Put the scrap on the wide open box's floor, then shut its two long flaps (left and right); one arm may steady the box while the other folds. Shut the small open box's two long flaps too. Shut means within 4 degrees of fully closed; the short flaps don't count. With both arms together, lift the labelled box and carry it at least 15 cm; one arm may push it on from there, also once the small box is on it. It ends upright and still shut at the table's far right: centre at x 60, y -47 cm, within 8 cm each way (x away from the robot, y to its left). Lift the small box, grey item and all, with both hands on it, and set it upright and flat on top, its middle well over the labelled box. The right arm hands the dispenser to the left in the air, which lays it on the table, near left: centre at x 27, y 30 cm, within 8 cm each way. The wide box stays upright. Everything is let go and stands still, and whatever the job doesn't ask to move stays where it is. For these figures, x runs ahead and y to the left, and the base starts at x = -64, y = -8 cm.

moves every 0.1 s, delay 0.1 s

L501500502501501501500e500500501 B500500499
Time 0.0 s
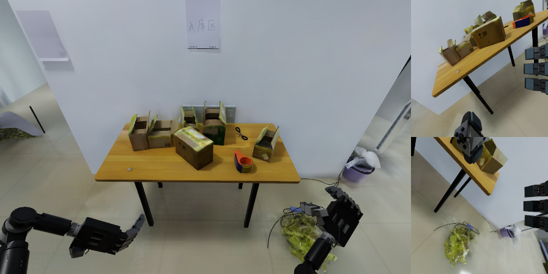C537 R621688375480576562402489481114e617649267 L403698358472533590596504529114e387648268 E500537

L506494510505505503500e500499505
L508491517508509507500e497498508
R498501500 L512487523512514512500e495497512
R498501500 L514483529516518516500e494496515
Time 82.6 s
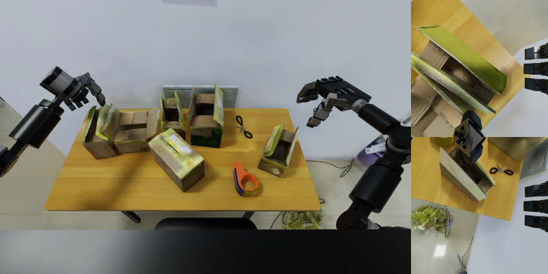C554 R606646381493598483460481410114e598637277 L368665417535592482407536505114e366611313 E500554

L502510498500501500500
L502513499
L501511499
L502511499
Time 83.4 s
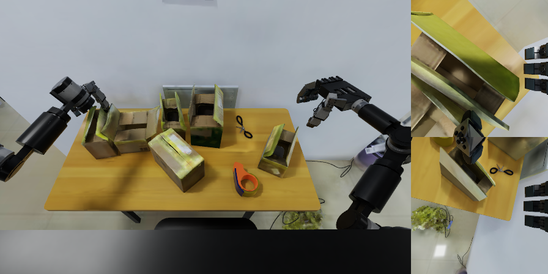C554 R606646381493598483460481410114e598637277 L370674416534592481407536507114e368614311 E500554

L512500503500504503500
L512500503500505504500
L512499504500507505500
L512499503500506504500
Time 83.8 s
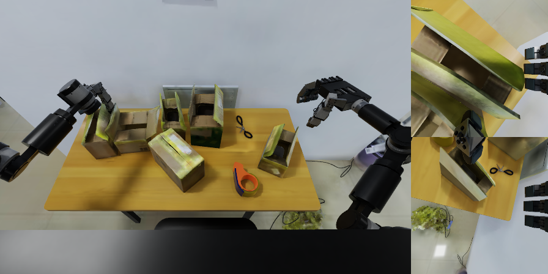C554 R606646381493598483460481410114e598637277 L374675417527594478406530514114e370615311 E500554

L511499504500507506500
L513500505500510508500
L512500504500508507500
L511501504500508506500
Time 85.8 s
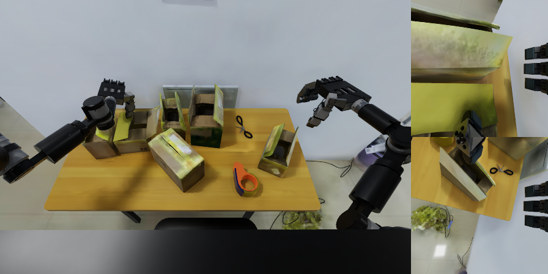C554 R606646381493598483460481410114e598637277 L395681424479595478424499566114e373616311 E500554

L500489500
L500489500
L500489500
L500487500
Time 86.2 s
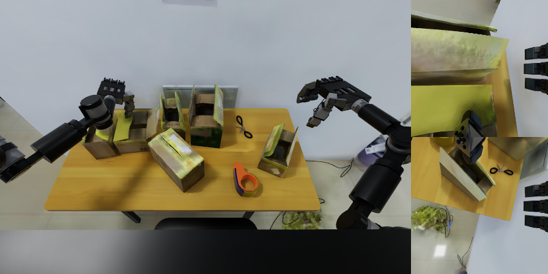C554 R606646381493598483460481410114e598637277 L395679423477595478426498567114e371615311 E500554

L500489501
L500495501
hold
hold
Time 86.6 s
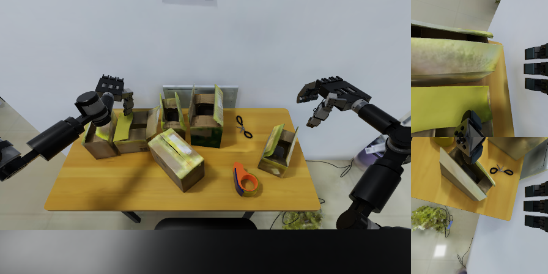C554 R606646381493598483460481410114e598637277 L395676424478595478426498567114e370614311 E500554

hold
L500497499e498499500
L499489496502499501500e492496500
L498479491504498502500e484491500
L497473483505498502500e477487499
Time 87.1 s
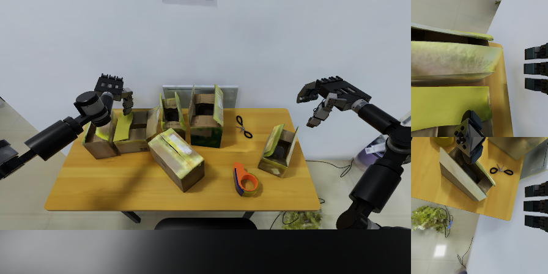C554 R606646381493598483460481410114e598637277 L395673422477595479425496566114e367612311 E500554

L496472474505498501500e471483498
L494475463504498501500e467480496
L490480452503498501500e466478494
L485486444501497500500e467477493
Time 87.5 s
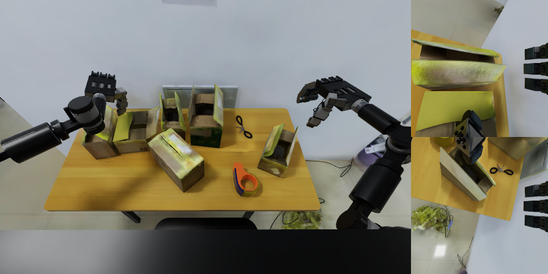C554 R606646381493598483460481410114e598637277 L393661409476596485423491563114e355605310 E500554

L481491440499496500500e469476492
L478495440498496500500e473478491
L478496446497496500500e477481491
L481497457497496500500e483485493
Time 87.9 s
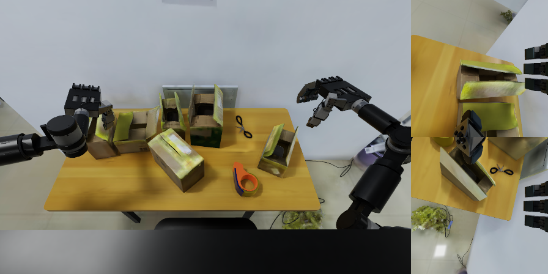C554 R606646381493598483460481410114e598637277 L386657385478596483420492560114e343596307 E500554

L488498474e490491496
L495500490e496497498
hold
hold
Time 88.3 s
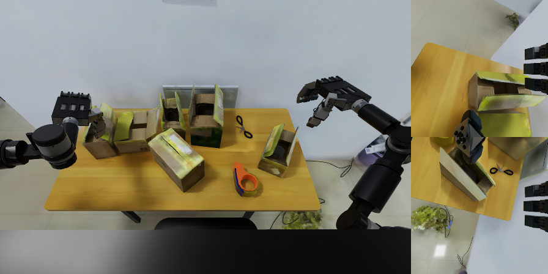C554 R606646381493598483460481410114e598637277 L382657375478596480418493557114e339593305 E500554

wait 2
L500506500
L499512500
L500514499
L500514499
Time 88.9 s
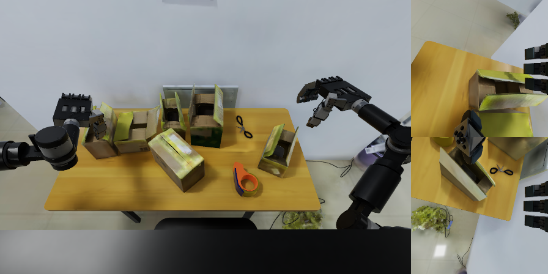C554 R606646381493598483460481410114e598637277 L382659375479596480418494557114e340594305 E500554

L501515499
L500513499
L506505501
L512498502
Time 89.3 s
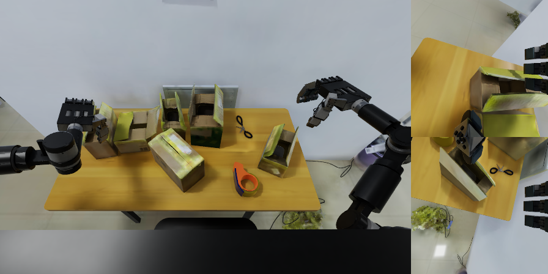C554 R606646381493598483460481410114e598637277 L382665375479596480418494557114e341596305 E500554

L512497502
L512497502
L513496503
L513496503
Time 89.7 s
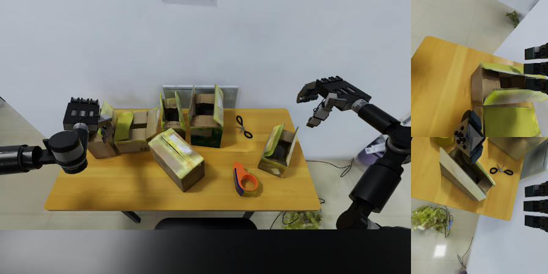C554 R606646381493598483460481410114e598637277 L388664375478596480419494558114e345598306 E500554

L514498502
L515500502
L514500502
L512502502
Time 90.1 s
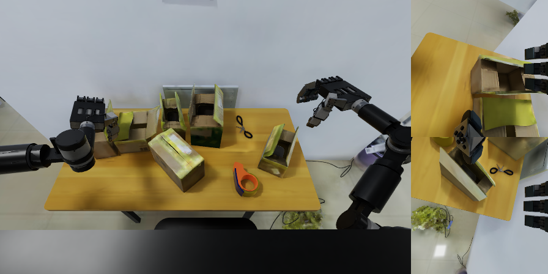C554 R606646381493598483460481410114e598637277 L393663376479596480419494558114e349601308 E500554

L511503502
L510503502
L509503502
L506502501
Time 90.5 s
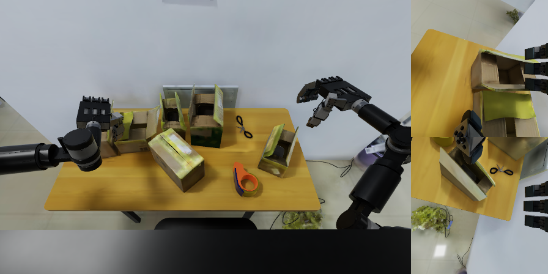C554 R606646381493598483460481410114e598637277 L398664377479596480419494558114e352603310 E500554

L499495500
L495489499
L494490500
L497490500
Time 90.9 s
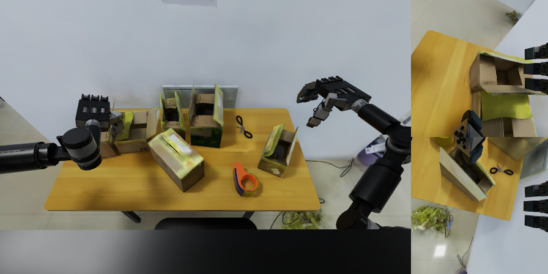C554 R606646381493598483460481410114e598637277 L397662377478596481419493558114e352602310 E500554

L498487500
L499487500
L500493500
hold
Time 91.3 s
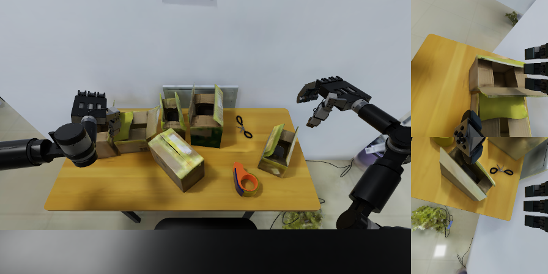C554 R606646381493598483460481410114e598637277 L396657377478596480419493558114e351600310 E500554

hold
hold
R500503499499499499500e500500502
R501512497497496498500e500499505
R501522494496492497500e500498508
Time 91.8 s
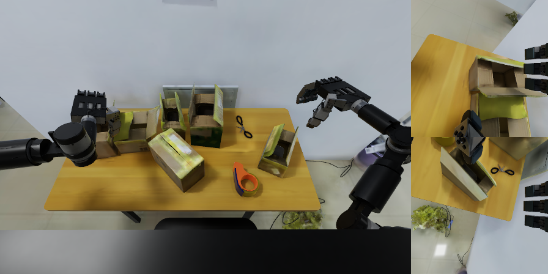C554 R606647381494598481461481410114e598637277 L396657377478596480419493558114e351600311 E500554

R499528490496488497500e500497509
R496530488497485498500e500497511
R492530487499482499500e500496513
R488525488502480501500e500495514
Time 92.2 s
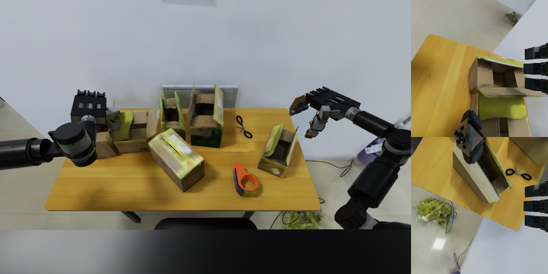C554 R606659376504597477479478405114e598635281 L396657377478596480418493558114e351600311 E500554

R484519489505480502500e501495513
R482512491508482503500e500495512
R482507493510484504500e500496511
R484502495510486505500e501496510
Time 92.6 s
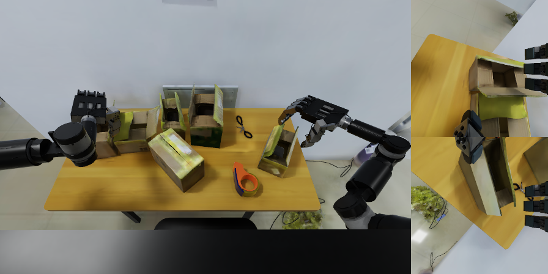C554 R600667372507599487506487401114e599633286 L396657377478596480418493558114e351600311 E500554

R487499497509490504500e501497508
R492498499506495503500e500498504
R496499499502498502500e500500501
hold
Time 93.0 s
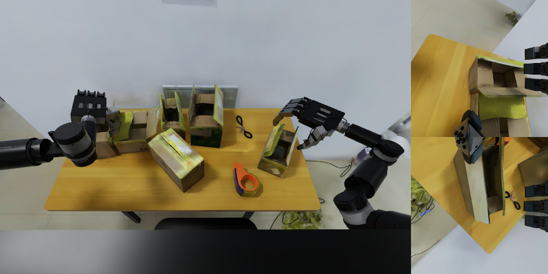C554 R595667371503600499519498402114e599632289 L396657377478596480418493558114e351600311 E500554

hold
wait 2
R500506500500500500492
R500512501500500500492
R500512501
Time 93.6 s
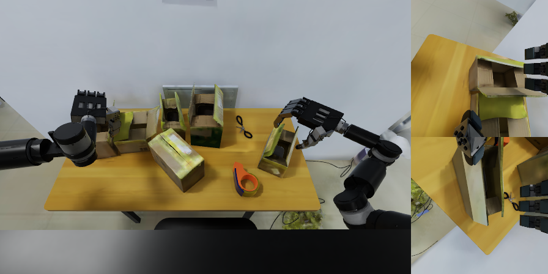C554 R594668371503600499520499402106e599632289 L396657377478596480418493558114e351600311 E500554

R500512501500500500488
R499513501500500500490
R499511501
R497510502501500502483
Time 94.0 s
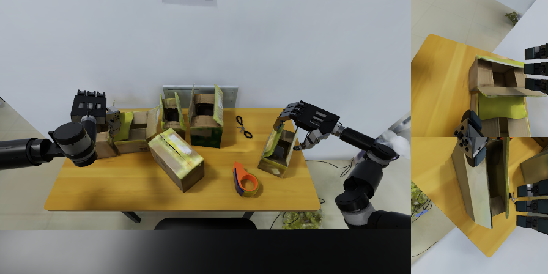C554 R594673372503600500520499402096e600632289 L396657377478596480418493558114e351600311 E500554

R495511503502501503485
R496509502
R494508503502500502480
R492510504503500503481
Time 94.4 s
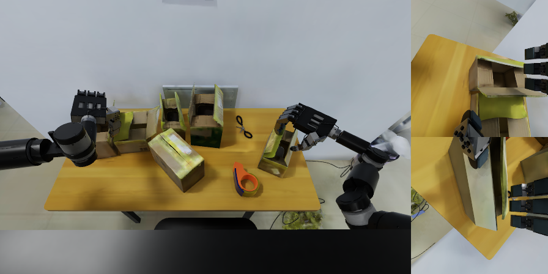C554 R593677373500600502519502402068e601633289 L396657377478596480418493558114e351600311 E500554

R493508504502500503500
R495509503501500502488
R496512503501500501490
R497510502
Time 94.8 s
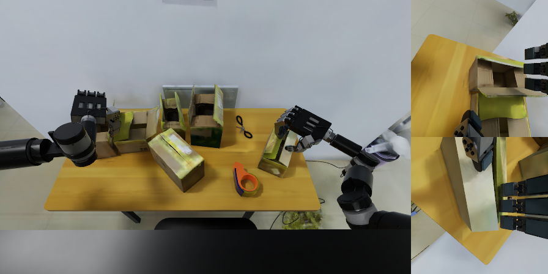C554 R589681375497600505519505402048e602633289 L396657377478596480418493558114e351600311 E500554

R498509501499500500494
R499510500
R499511500499500499500
R500508500
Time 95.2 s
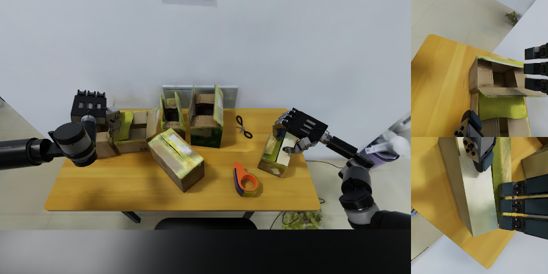C554 R588685375496600504519505402043e603632289 L396657377478596480419493558114e351600311 E500554

R501503501
R501502501
R501502500
R501502500
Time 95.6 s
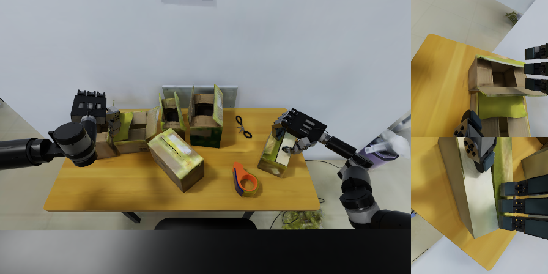C554 R588686375496600504519504402043e603632290 L396657377478596480418493558114e351600311 E500554

R501496501500500499525
R501490501500500499525
R501487500500500499532
R500487499500500500522
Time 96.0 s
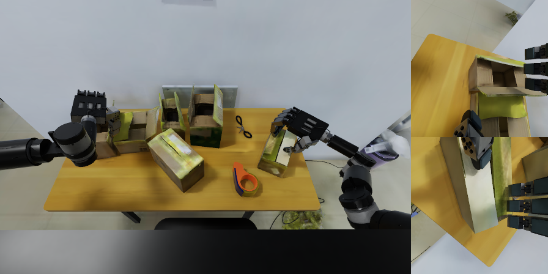C554 R589684376498600503519504402076e602632290 L396657377478596480418493558114e351600311 E500554

R500487500501500500531
R500487500501500500523
R499492500500500500507
hold
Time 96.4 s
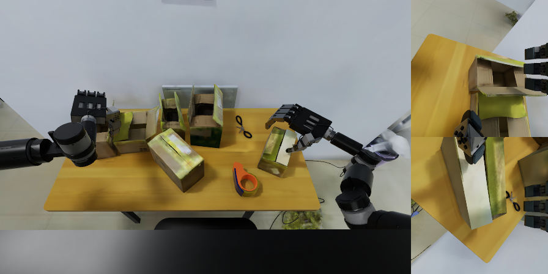C554 R589679375498600504519504402114e600632289 L396657377478596480418493558114e351600311 E500554

hold
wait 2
R491502497499497499500e497500500
R469504488496489496500e490499501
R445506475492480491500e481498501
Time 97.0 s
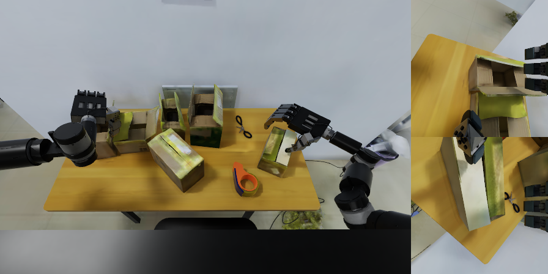C554 R586679374499600502523502403114e598632289 L396657377478596480419493558114e351600311 E500554

R432508464490473487500e474496500
R432508457489471483500e472495500
R443505456490473481500e471495498
R457503461493477481500e474495498
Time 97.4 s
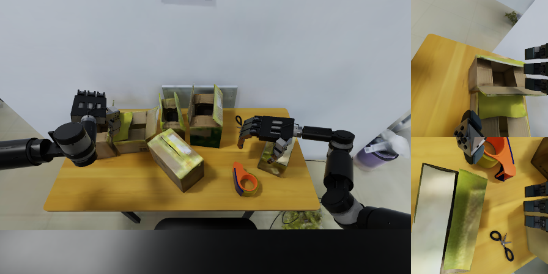C554 R559682358521597490555479419114e589630289 L396657377478596480418493557114e351600311 E500554

R472501471496482483500e480495498
R485500483498489489500e488497499
R495500494500496496500e495499499
hold
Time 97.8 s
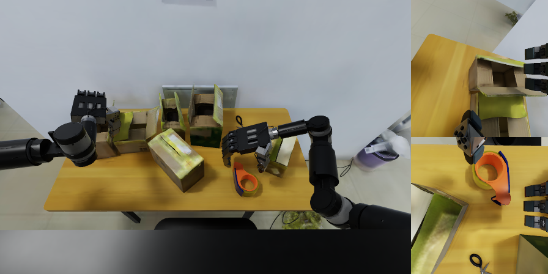C554 R548682347542591491567463435114e581629289 L396657377478596480418493557114e351600311 E500554

hold
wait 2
R499506501500500500495
R499512501500500500495
R499512501
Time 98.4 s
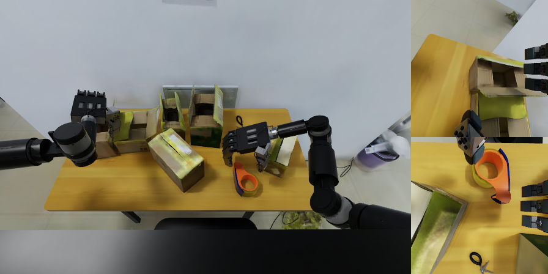C554 R548683348542590492566464435109e581629289 L396657377478596480418493558114e351600311 E500554

R500512501
R500514501
R500513501
R499512501500500500492
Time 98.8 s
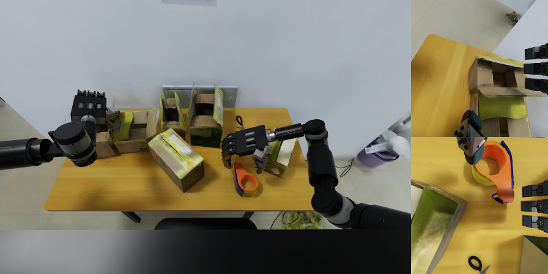C554 R547688349542590492566464435109e582629289 L396657377478596480418493558114e351600311 E500554

R499513501500500500492
R499512501
R502512501500500500495
R504513501
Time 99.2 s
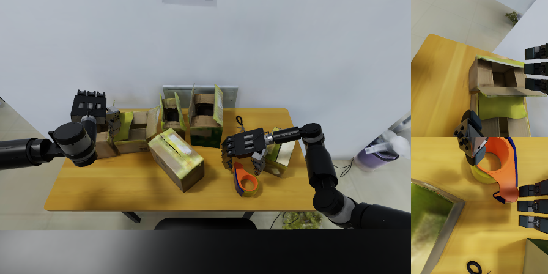C554 R547694349542591492566464435098e583629290 L396657377478596480418493558114e351600311 E500554

R503508501
R507503501
R512502501
R512502501
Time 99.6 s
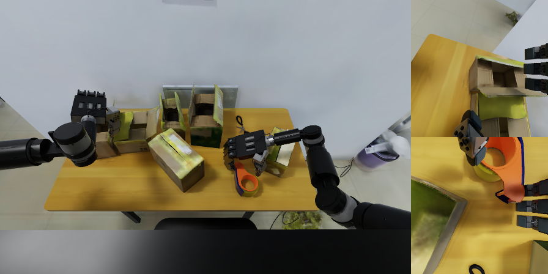C554 R550697349542590492566464435096e586630290 L396657377478596480418493558114e351600311 E500554

R512502501500501500493
R513501501500500500493
R512501501
R513501501500500500495
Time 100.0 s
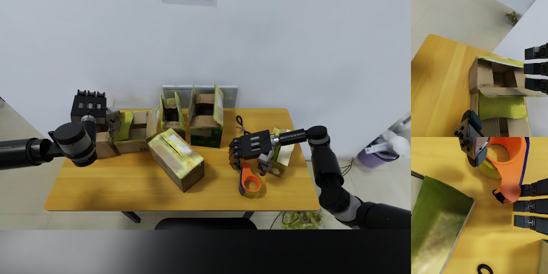C554 R555697350542590492566463434089e589630291 L396657377478596480418493558114e351600311 E500554

R514501501
R513501501
R512501500
R512501501
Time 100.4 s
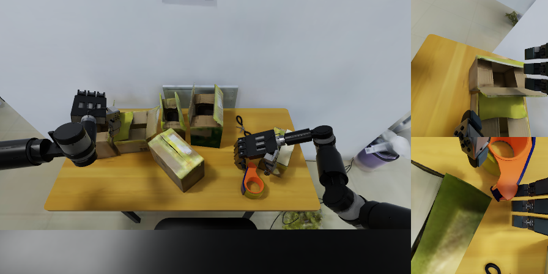C554 R560697350542590492566464434084e592630292 L396657377478596480418493558114e351600311 E500554

R511501501
R508501501
R500500501
R494499500500500502500
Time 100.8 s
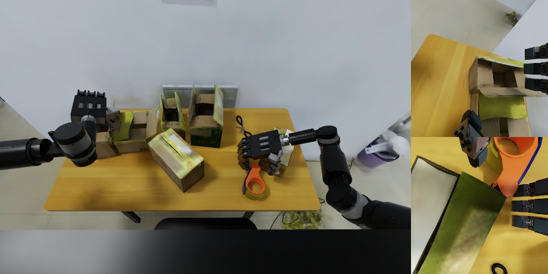C554 R564698350542590492566463434084e594630292 L396657377478596480418493558114e351600311 E500554

R493498500501500503500
R493498500
R493498500501501501500
R496499500
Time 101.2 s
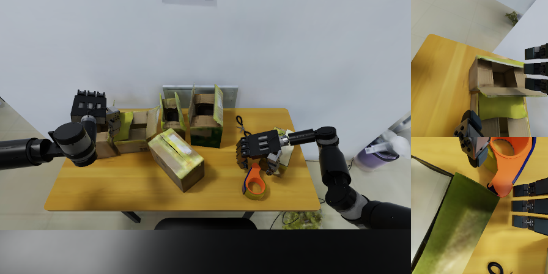C554 R561697350540592493567466434084e593630292 L396657377478596480418493558114e351600311 E500554

R497499500502500504500
R497498501503500506500
R496498500502501506500
R496498500502501505500
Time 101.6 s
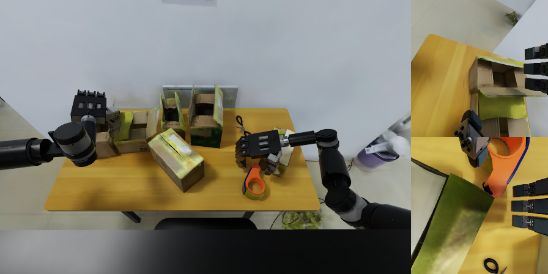C554 R560696351534594496568472432084e593631291 L396657377478596480418493558114e351600311 E500554

R497499500502500505500
R497499501502500504500
R498499500502500503500
R498499500502500503500
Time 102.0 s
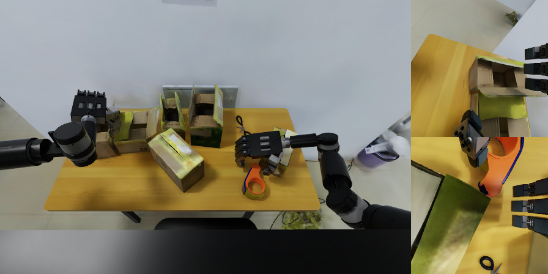C554 R558696351528596498570478432084e594631290 L396657377478596480418493558114e351600311 E500554

R497499500501500504500
R498499501501501504500
R498499500502501503500
R498499500502500503500
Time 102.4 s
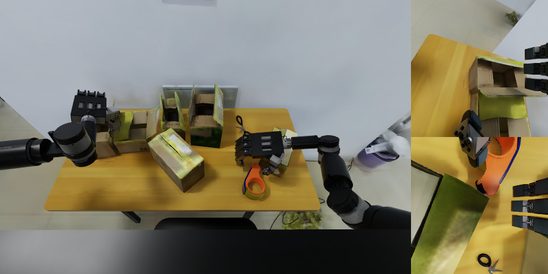C554 R557695351523597500570483431084e594632290 L396657377478596480418493558114e351600311 E500554

R498499500501500503500
R498499500501500503500
R498499500502500503500
R498499500502501504500
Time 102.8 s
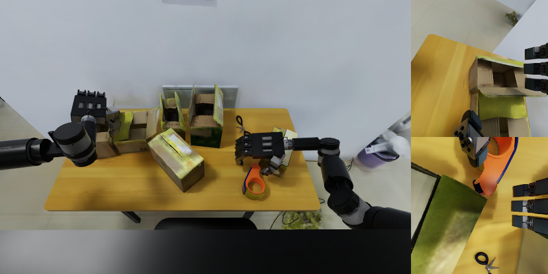C554 R556695351519598503571488430084e595632289 L396657377478596480418493558114e351600311 E500554

R498499500501501504500
R498499500
hold
hold
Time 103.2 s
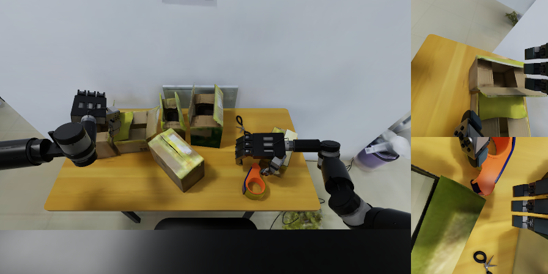C554 R556694351515599504571492430084e596632290 L396657377478596480418493558114e351600311 E500554

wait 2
R503506500501495501500
R506511501501490501500
R506512501500493500500
R504511501
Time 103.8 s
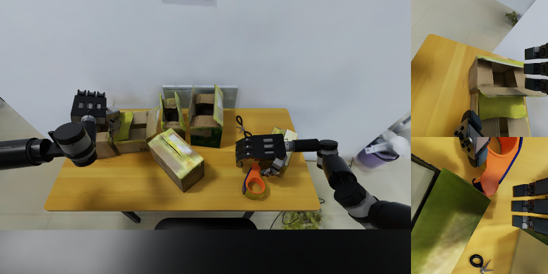C554 R557697351513599506576494435084e601630294 L396657377478596480418493558114e351600311 E500554

R502508500
R501508501
R500509500
R500508500
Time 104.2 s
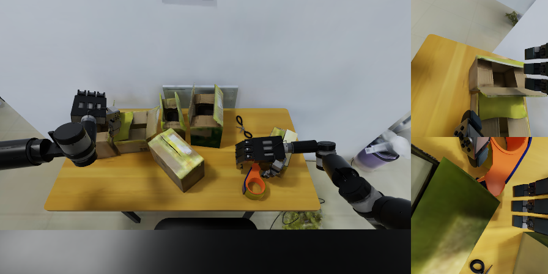C554 R557701350513599506577493437084e604629297 L396657377478596480418493558114e351600311 E500554

R500505500
R500502501500499500477
R501500501500499500477
hold
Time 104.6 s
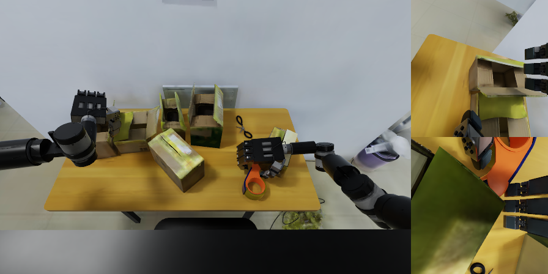C554 R557703351513599506577493437059e606628298 L396657377478596480418493558114e351600311 E500554

hold
hold
hold
hold
R499500500500500500481
